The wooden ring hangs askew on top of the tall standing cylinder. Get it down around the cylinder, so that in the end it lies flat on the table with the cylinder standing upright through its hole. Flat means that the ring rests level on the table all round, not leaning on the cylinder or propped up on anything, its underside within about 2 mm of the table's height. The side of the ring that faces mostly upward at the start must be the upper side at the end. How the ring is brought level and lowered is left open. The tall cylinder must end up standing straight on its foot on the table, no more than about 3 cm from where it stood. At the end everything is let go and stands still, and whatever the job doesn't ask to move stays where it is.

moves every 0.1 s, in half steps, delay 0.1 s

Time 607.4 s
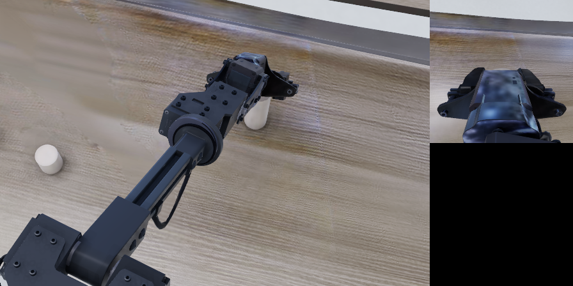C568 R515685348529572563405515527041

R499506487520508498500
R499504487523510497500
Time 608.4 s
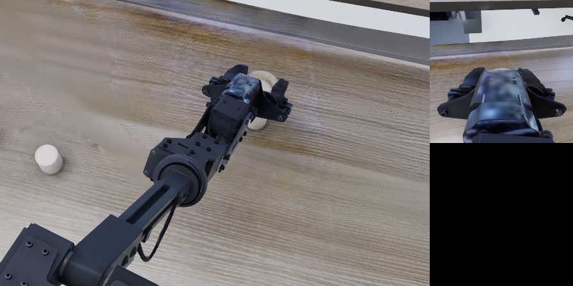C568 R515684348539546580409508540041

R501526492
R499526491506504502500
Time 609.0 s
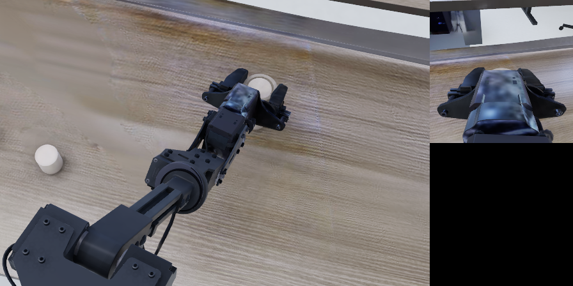C568 R515687348541537583410504543041

R496526494511504505500
R493530491507502505500
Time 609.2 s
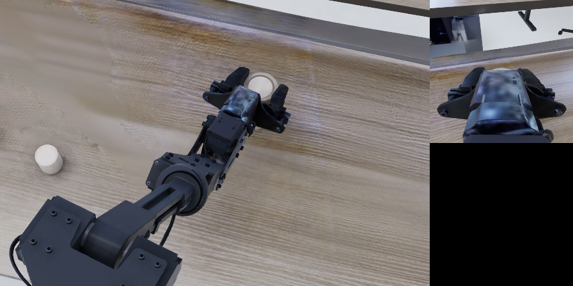C568 R515688349542532585410500544041

R497518492
R503510493497502501500
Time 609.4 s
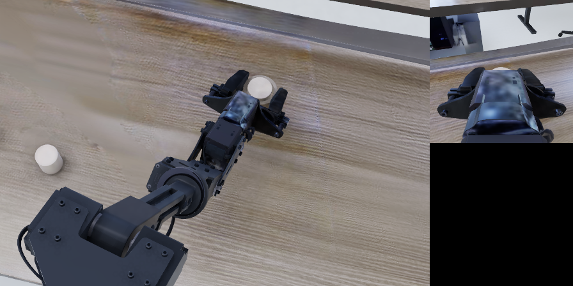C568 R515689349543529586411498545041

R502506494
R502506494
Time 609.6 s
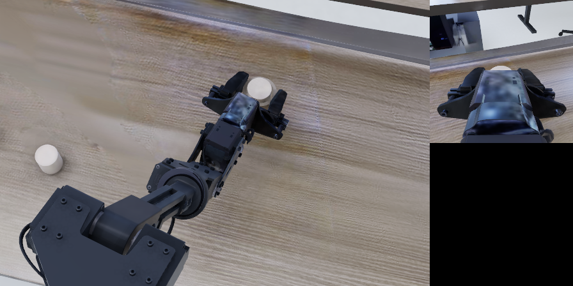C568 R515689349543529586411498545041

R500508496
R500508496
R502508494
R502508494
R500508494
R500508496
R500506496
R500508494
R502508494
R500508494
R502508494
R502508496
R500506496
R500508494
R502506494
R502508494
R500508496
R502506494
R502508494
R502508494
R500506496
R500506496
R500508496
R502520494
R504532495498496499500
R503546497
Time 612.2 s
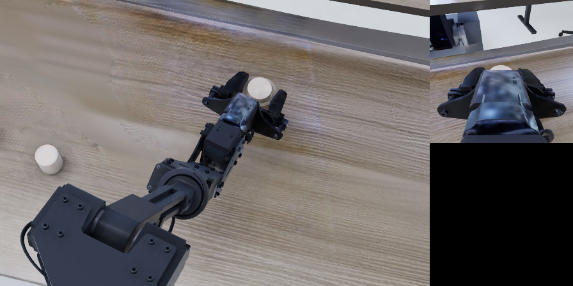C568 R515690349542529586410498545041

R503554499
R505558498498502504500
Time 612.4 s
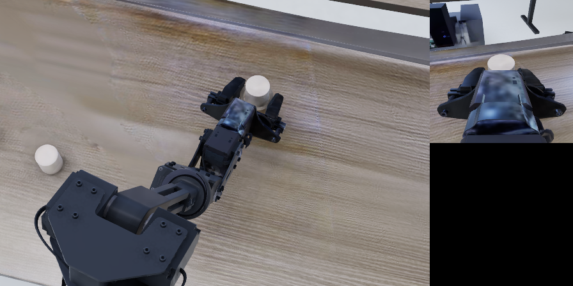C568 R514693349541529587410499543041

R503558497
R503550497
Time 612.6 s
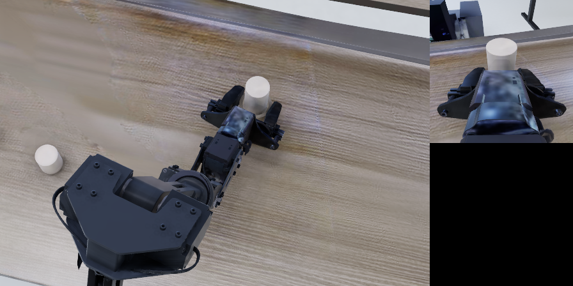C568 R514700349541529587410499543041

R502540496
R502526496
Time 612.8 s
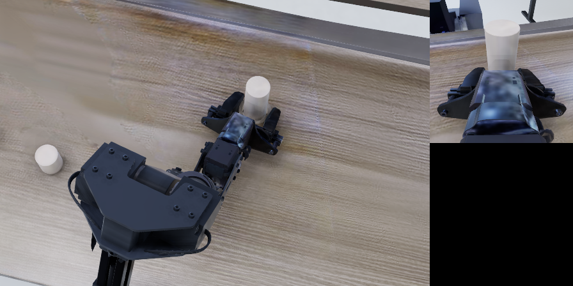C568 R514704349540530586410499543041

R502520494
R502514496
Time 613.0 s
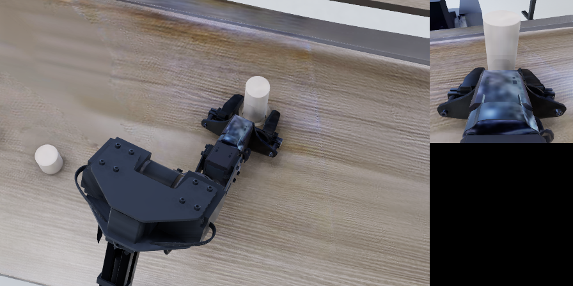C568 R514705349540529587410499543041

R502514496
R502512496497500501514
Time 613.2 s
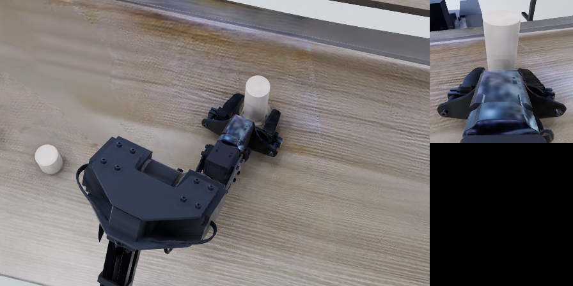C568 R515705349541529587410499543041

R500512494497500501510
R500512494497500501507
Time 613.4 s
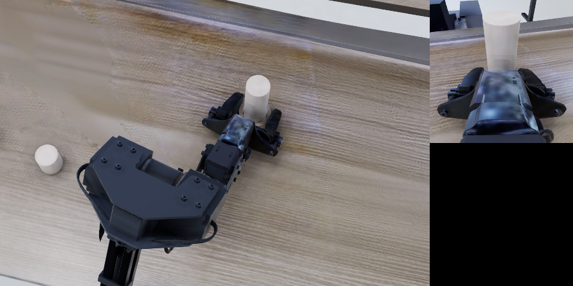C568 R515705350541528587410499543046

R501514492
R501514492
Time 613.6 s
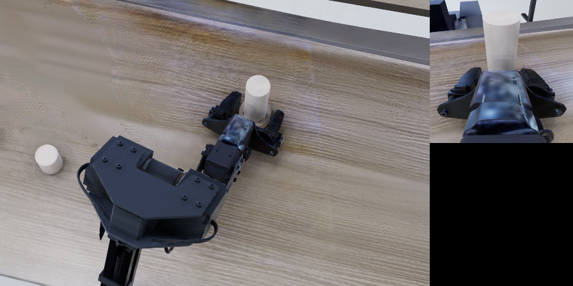C568 R515705350541528587410499543050

R501514492
R497502481
R492494473
R489470469
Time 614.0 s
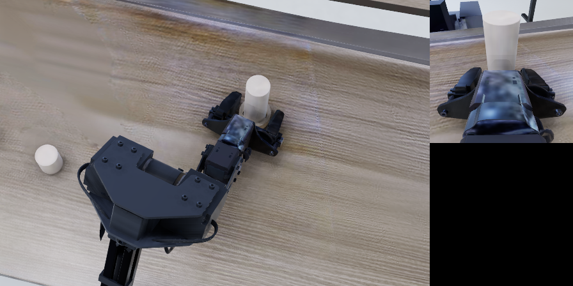C568 R514705349541528587410499543050

R487454464
R491436470
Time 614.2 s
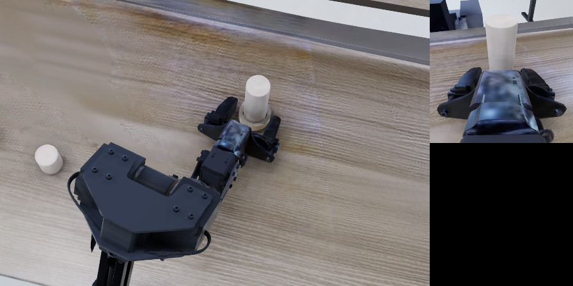C568 R513702346540528587410499543050

R492430473499502502500
R494420478499504502500
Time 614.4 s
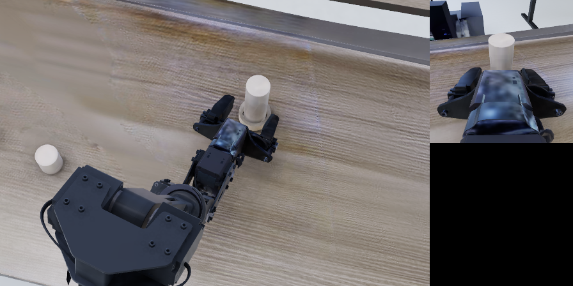C568 R512695344540529587410499543050

R495420481
R498450490
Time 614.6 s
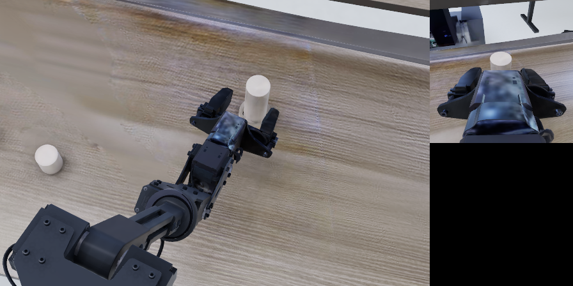C568 R511686342541529586410499543050

R502486496
R502506496
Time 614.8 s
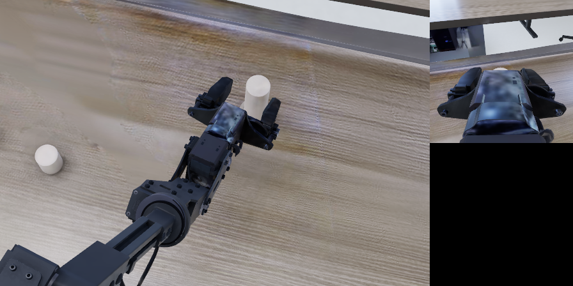C568 R511681342541527587410499543050

R501506498
R502506496
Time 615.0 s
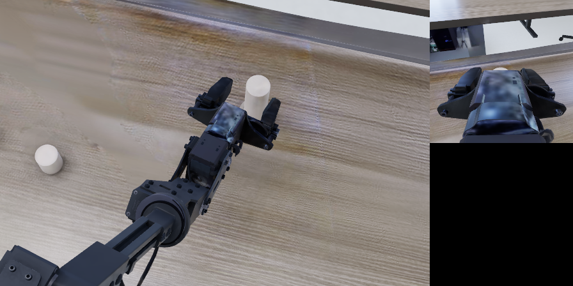C568 R511681342541527587410499543050

R502508494
R502508494
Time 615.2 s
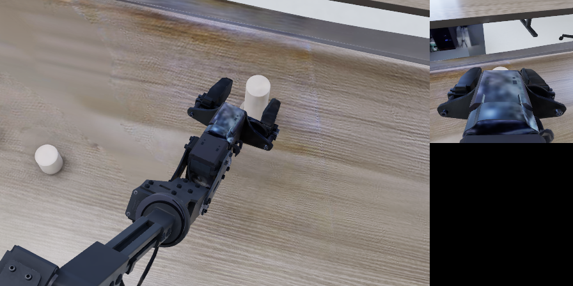C568 R511681342541528587410499543050

R500508496
R500508494
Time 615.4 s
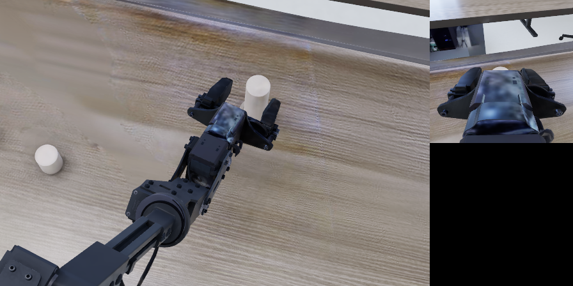C568 R511681342541528587410499543050

R500508496
R502508496
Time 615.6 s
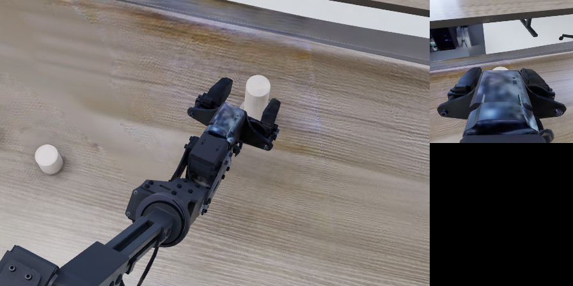C568 R511681342541528587410499543050

R502508496
R502508494
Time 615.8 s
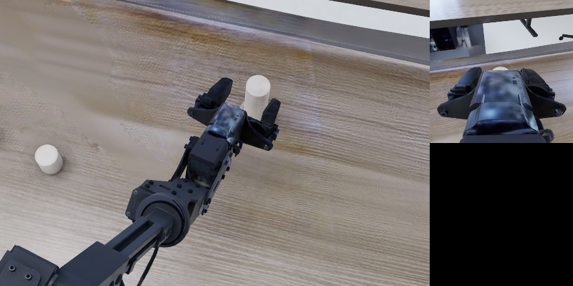C568 R511681342541528587410499543050

R502508494
R500508496
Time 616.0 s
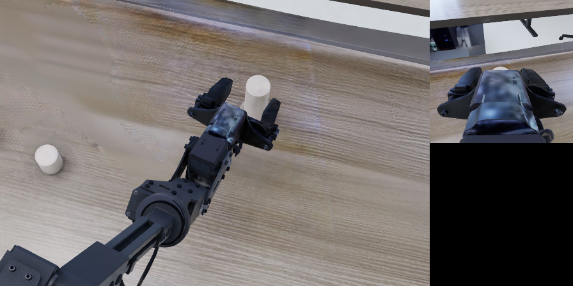C568 R511681342541528587410499543050

R500508496
R502508496
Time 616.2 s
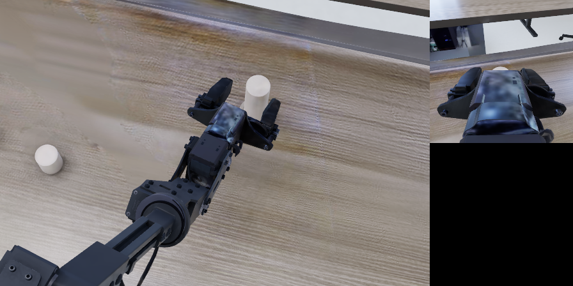C568 R511681342541528587410499543050

R500508494
R500508494
R500508494
R502506496
R502506496
R500510494
R500508494
R502508496
R502508496
R502506496
R500508494
R500510494
R502508496
R502508496
R500508496
R500508496
R502508494
R502508494
R502508494
R500508496
done
